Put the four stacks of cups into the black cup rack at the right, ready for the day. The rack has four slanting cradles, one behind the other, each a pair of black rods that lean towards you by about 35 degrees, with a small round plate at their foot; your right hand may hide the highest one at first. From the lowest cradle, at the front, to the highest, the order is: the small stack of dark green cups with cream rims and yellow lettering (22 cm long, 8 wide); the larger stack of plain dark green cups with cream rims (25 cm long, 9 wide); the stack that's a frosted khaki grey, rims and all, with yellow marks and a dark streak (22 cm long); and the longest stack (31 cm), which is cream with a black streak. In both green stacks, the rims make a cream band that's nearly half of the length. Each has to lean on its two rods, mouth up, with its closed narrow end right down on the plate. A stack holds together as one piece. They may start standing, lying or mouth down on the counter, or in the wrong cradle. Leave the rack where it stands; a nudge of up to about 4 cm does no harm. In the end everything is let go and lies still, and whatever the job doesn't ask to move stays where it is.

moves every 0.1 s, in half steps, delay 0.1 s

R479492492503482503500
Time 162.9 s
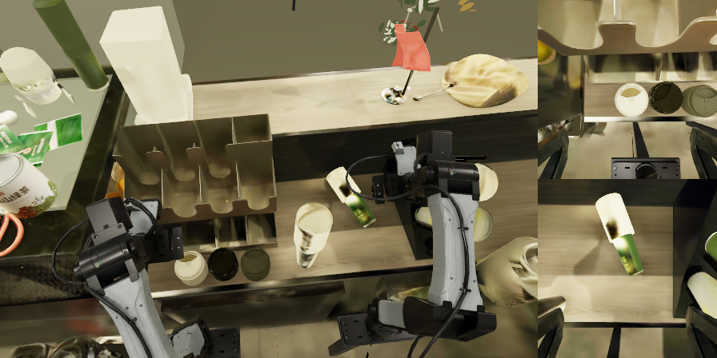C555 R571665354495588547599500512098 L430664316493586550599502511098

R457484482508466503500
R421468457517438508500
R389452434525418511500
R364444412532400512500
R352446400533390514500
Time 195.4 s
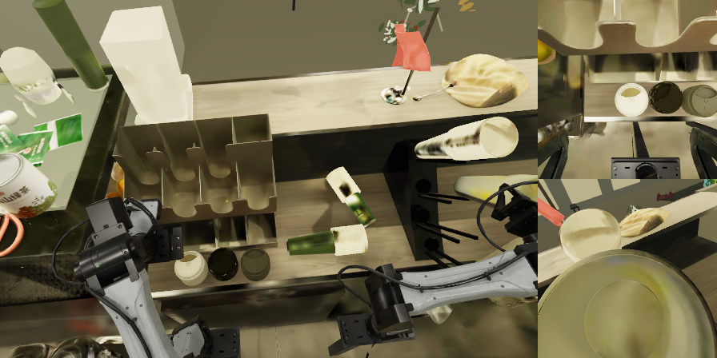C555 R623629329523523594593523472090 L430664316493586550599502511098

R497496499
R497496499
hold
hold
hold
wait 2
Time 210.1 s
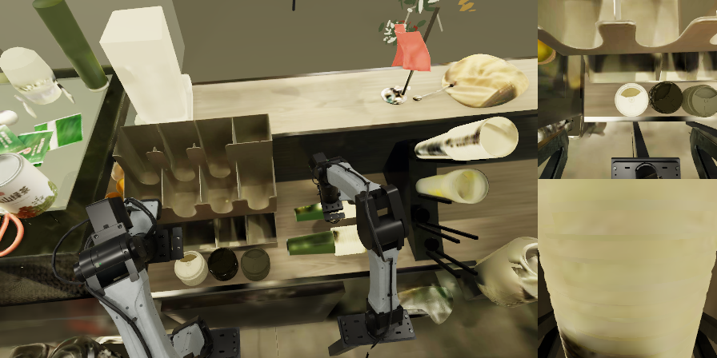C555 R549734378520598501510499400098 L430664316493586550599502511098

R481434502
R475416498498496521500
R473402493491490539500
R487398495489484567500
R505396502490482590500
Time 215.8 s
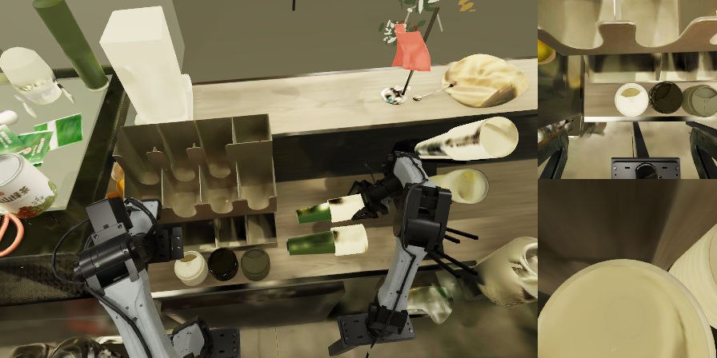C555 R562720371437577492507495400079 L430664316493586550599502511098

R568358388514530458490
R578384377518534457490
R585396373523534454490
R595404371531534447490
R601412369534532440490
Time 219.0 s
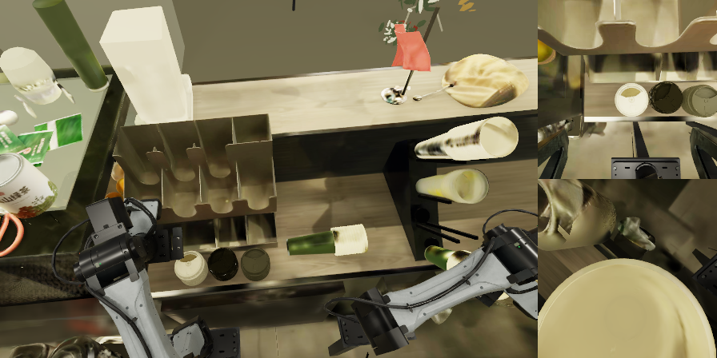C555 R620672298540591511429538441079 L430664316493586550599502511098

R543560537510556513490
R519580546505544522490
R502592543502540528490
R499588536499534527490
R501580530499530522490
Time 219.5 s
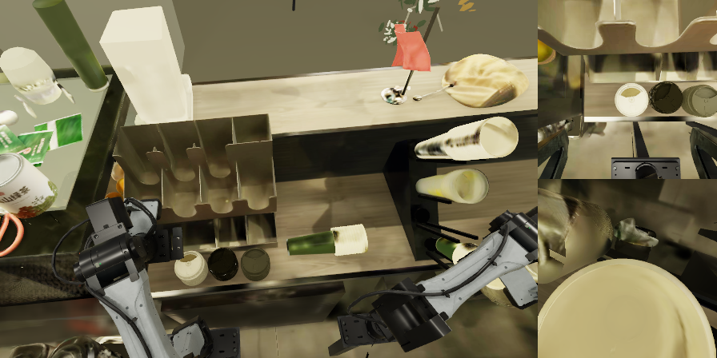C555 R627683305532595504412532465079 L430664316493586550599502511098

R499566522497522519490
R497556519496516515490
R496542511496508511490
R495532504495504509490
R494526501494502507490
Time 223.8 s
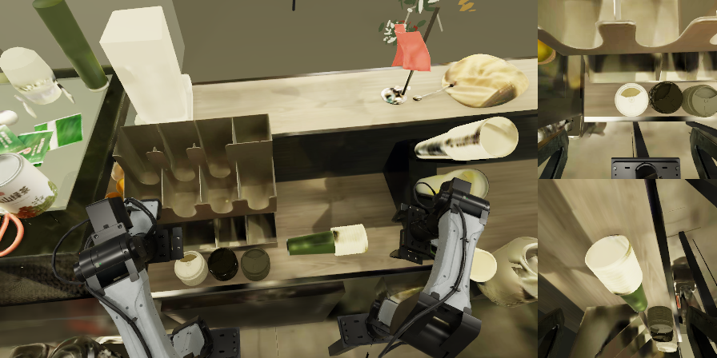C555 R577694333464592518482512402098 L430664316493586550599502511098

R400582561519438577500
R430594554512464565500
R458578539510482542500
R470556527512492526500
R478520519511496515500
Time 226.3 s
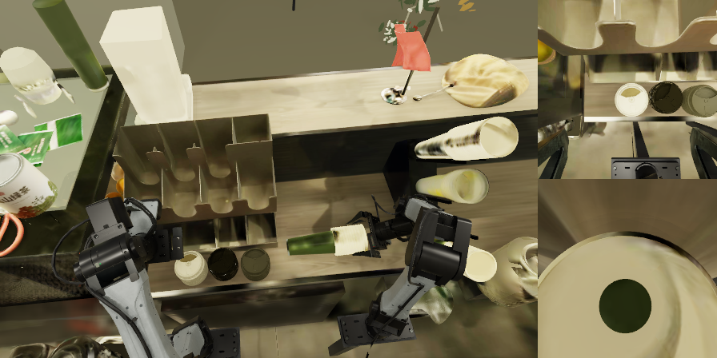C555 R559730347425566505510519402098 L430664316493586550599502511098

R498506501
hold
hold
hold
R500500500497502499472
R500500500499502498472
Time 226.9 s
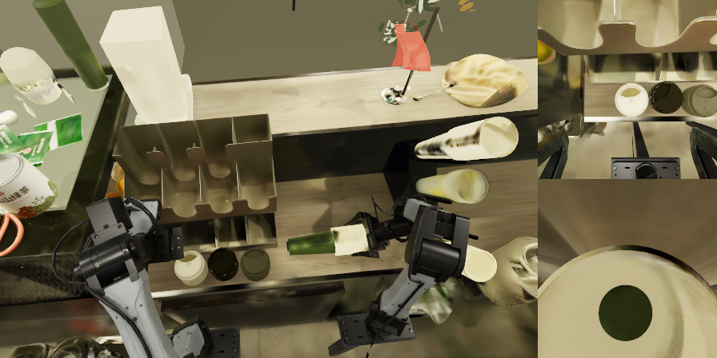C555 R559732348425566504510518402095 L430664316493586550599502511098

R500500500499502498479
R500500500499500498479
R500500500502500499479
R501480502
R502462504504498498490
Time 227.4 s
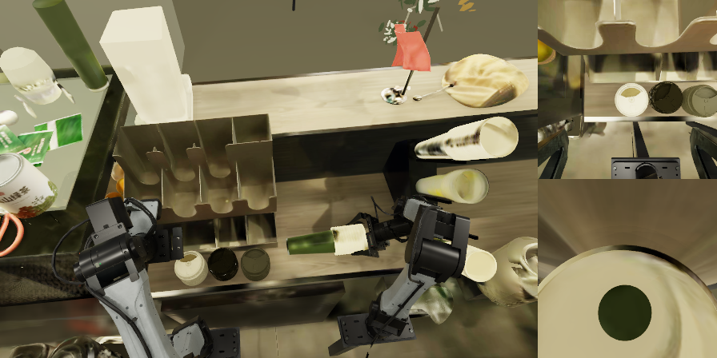C555 R558732348425566505509517402092 L430664316493586550599502511098

R512422492516498491490
R522384486526498486490
R545346478556502474490
R567334468575506466490
R590332461584508453490
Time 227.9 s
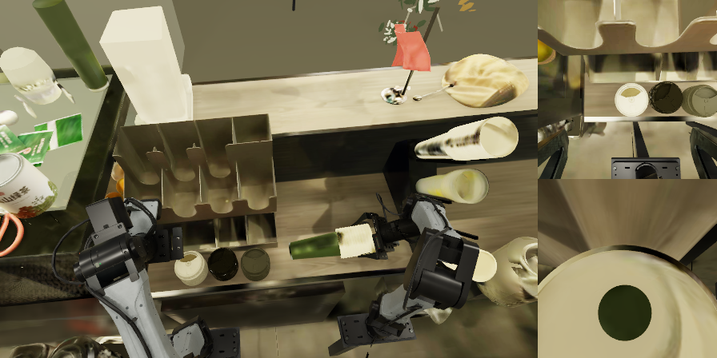C555 R562716340432572511512525404092 L430664316493586550599502511098

R597338458584504444490
R606342467584502433490
R608344473583500425490
R606348478580494415490
R602352482577490408490
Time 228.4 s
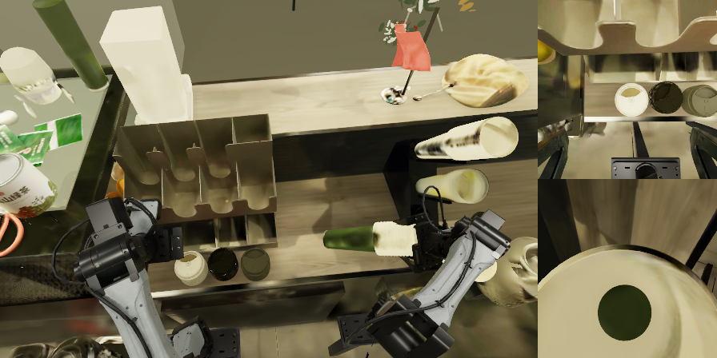C555 R584686331466578553519561423092 L430664316493586550599502511098

R596350485571484400490
R594346484567478395490
R592358480556478400490
R591372478547476404490
R570404486533478428490
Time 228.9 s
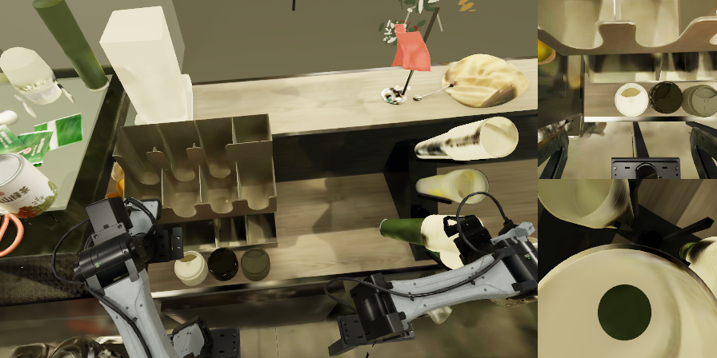C555 R607664323508562578557561445092 L430664316493586550599502511098

R550426495526482446490
R521440503521486464490
R505446506519490474490
R499448507517494479490
R499448507517496484490
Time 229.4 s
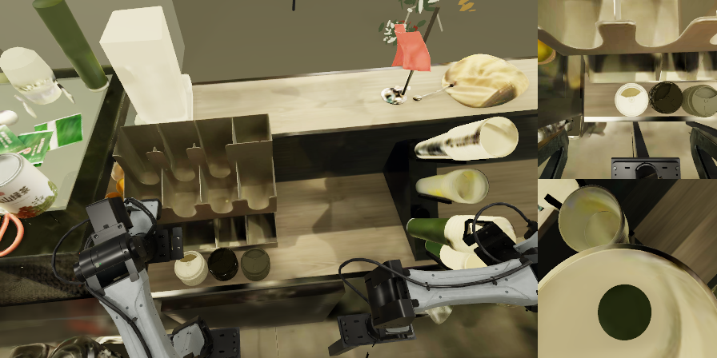C555 R616659321514555583572551454092 L430664316493586550599502511098

R499450507516498486490
R499450507516498486490
R496460506513498490490
R496472506510498493490
R495484504507498497490
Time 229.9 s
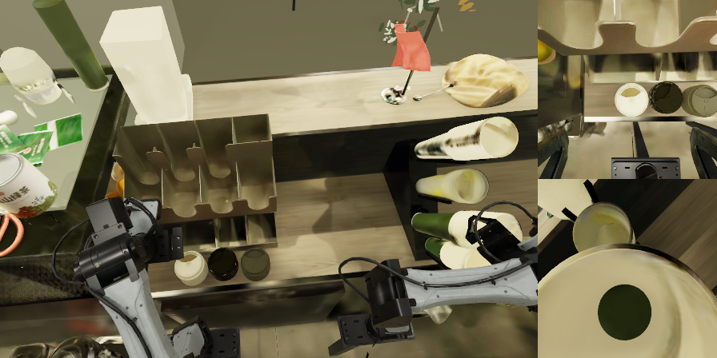C555 R616655321517550585575549456092 L430664316493586550599502511098

R496492502
R498496501
hold
hold
hold
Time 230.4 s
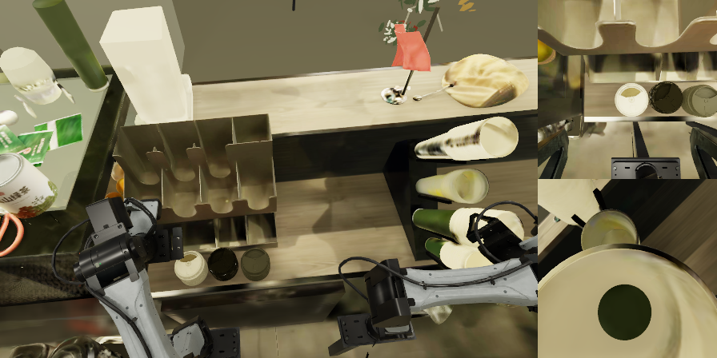C555 R616653322517547587576549458092 L430664316493586550599502511098

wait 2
R509498500501494488490
R519494503504486474490
R538498502505482463490
R556508503503480459490
R551520506502482466490
R537530509500486476490
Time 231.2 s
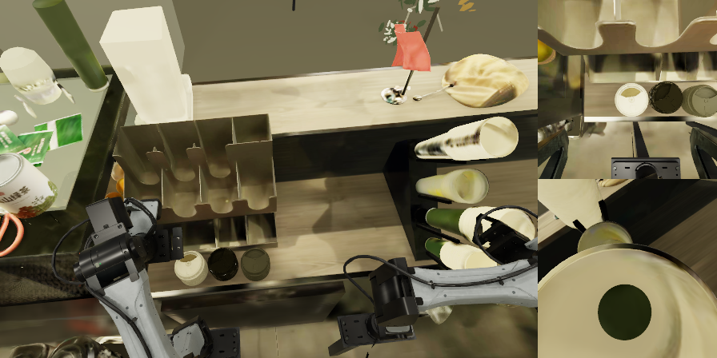C555 R621652322519542589588534466092 L430664316493586550599502511098

R519528507500490489490
R507528506501494502490
R502524504501496506490
R502524504501496508490
R502524504501496508490
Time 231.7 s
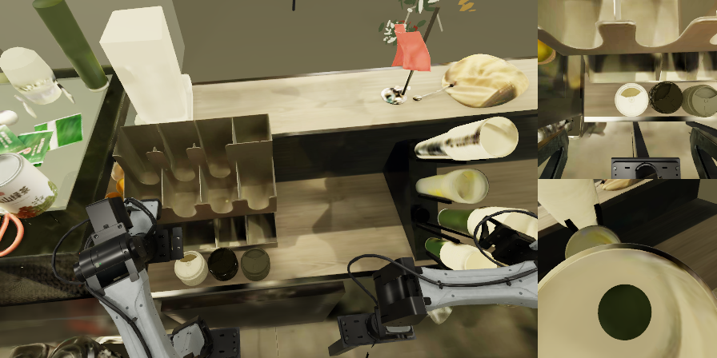C555 R625652322520540589592523469092 L430664316493586550599502511098

R502524504500496509490
R501522502500498509490
R499514503
R496506502
hold
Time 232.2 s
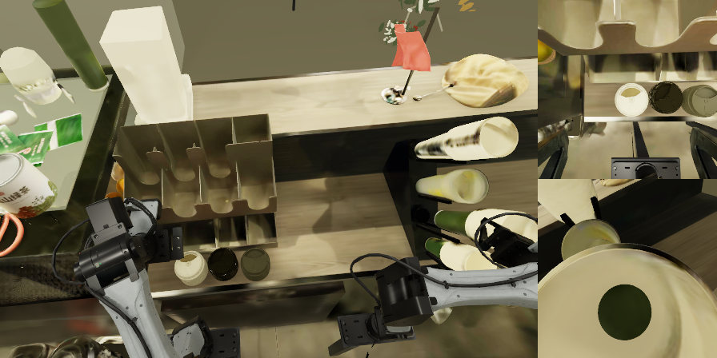C555 R625655322518540590592527470092 L430664316493586550599502511098

hold
hold
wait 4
R497516512498492496490
R495530522499484494490
R494544536499478487490
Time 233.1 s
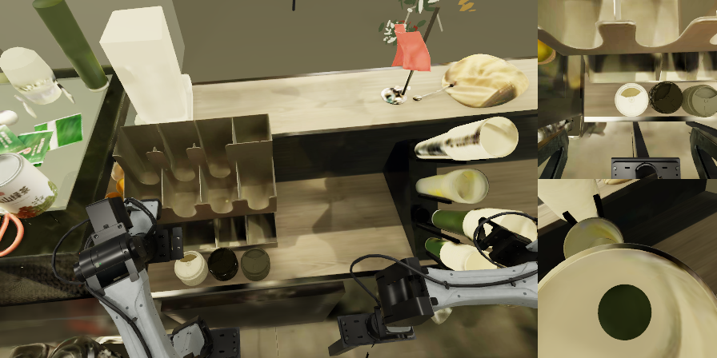C555 R624657324515541590592527473092 L430664316493586550599502511098

R498546540501476482490
R498544538503476481490
R495542533503478481490
R497544528503478481490
R497546523502480484490
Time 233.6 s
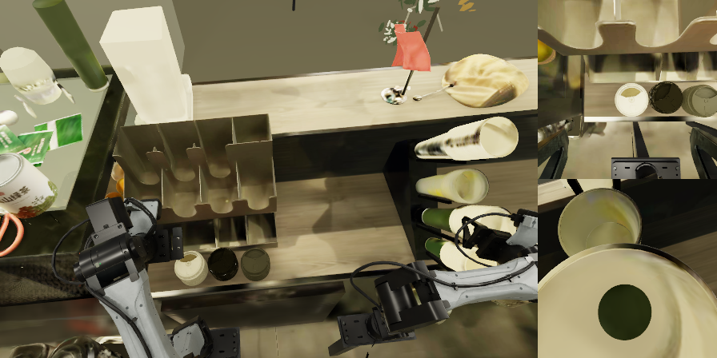C555 R623666331504540592598517488092 L430664316493587550599502511098

R500540520503484488490
R501532517504486489490
R502520510501492493490
R502512505
R504508500
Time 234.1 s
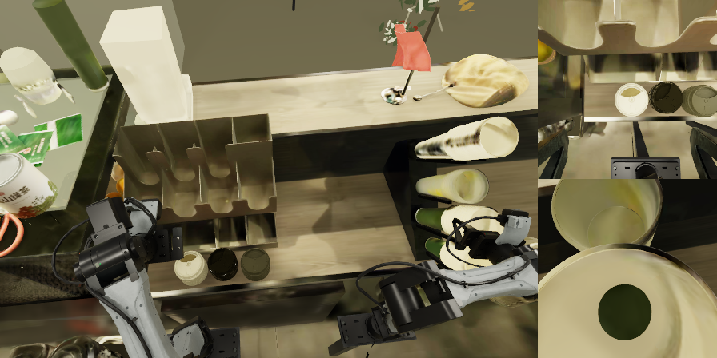C555 R622673335497538592599512498092 L430664316493587550599502511098

R504506500
R504506500
R504506500
R504504498
R504504498
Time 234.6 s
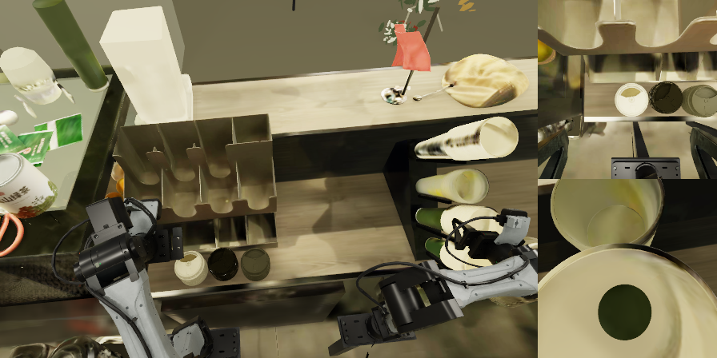C555 R622673335497538592599511499092 L430664316493587550599502511098

R504504498
R504504498
R504502498
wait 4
R502502499500500500514
R502502499500500500507
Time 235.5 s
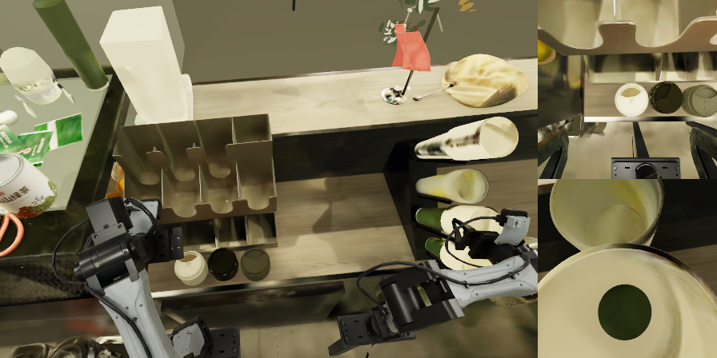C555 R622673335497538592599510499092 L430664316493587550599502511098

R502502499500500500506
hold
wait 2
R502494495497504503500
R503484492497506503500
R504474489498508505500
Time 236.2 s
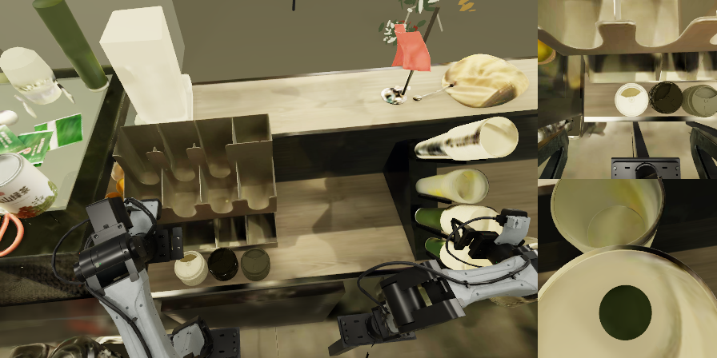C555 R622673335496538593599511500098 L430664316493587550599502511098

R509464485497510503500
R510460482497512503500
R510460482497512503500
R510460482498514505500
R510460482498514505500
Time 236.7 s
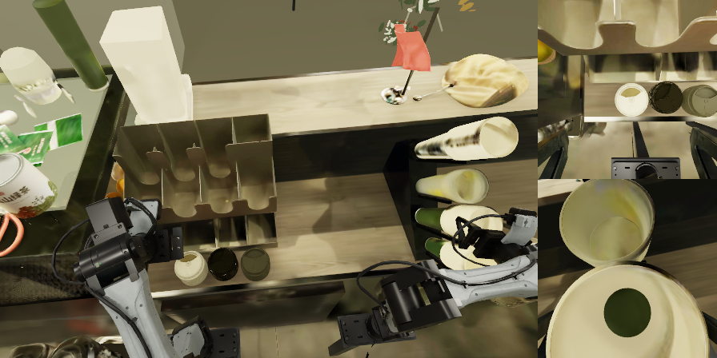C555 R622668333499538593599514495098 L430664316493587550599502511098

R512452479496516506500
R514444474497518508500
R516442473496518506500
R514448474495518509500
R509466481496512506500
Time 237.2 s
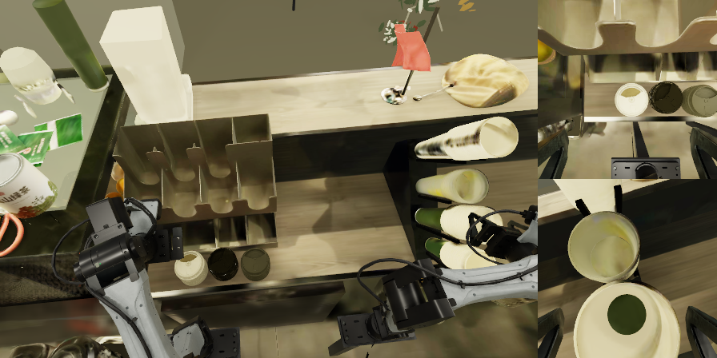C555 R624658330505538592597519487098 L430664316493587550599502511098

R508482488495510504500
R505494491496506502500
R506496493496506502500
R506496493496506500500
R506496493496506500500
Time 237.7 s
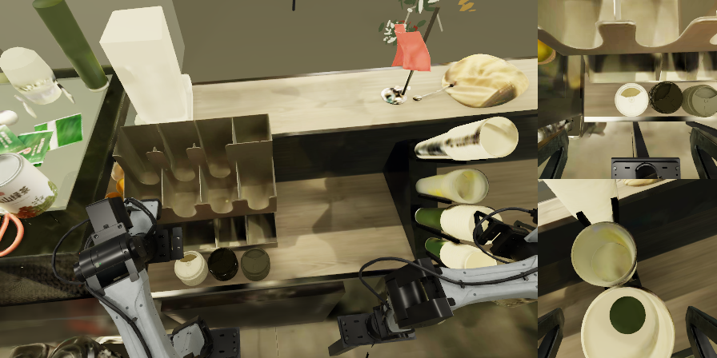C555 R625656329506538592597521485098 L430664316493587550599502511098

R504496494
R502498495
hold
hold
hold
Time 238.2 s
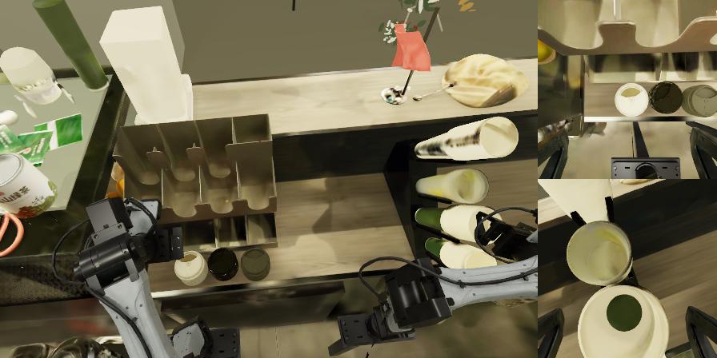C555 R626656328509540591596521482098 L430664316493587550599502511098

hold
hold
hold
hold
hold
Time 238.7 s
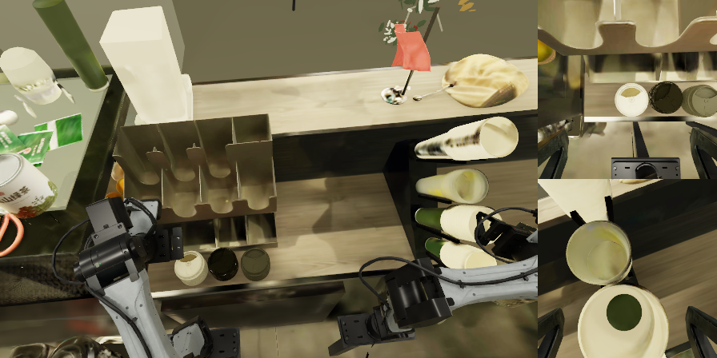C555 R626656328509540591596521482098 L430664316493587550599502511098

hold
hold
hold
hold
hold
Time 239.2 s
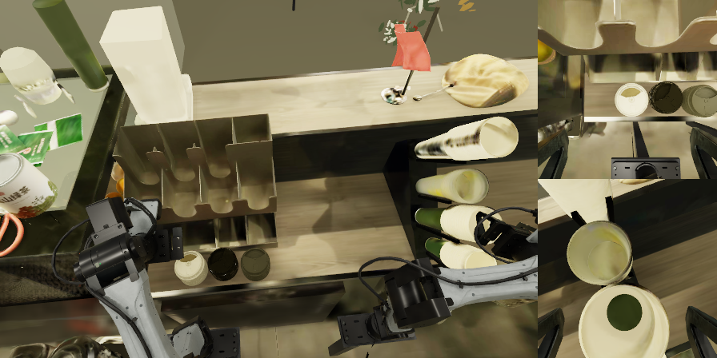C555 R625655328509540591596521482098 L430664316493587550599502511098

hold
hold
hold
hold
hold
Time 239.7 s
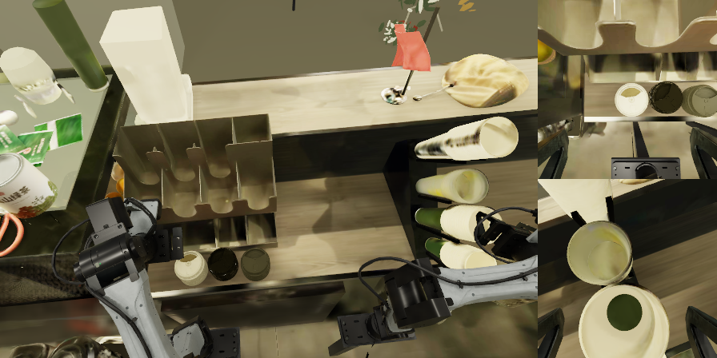C555 R625655328509540591596521482098 L430664316493587550599502511098

done
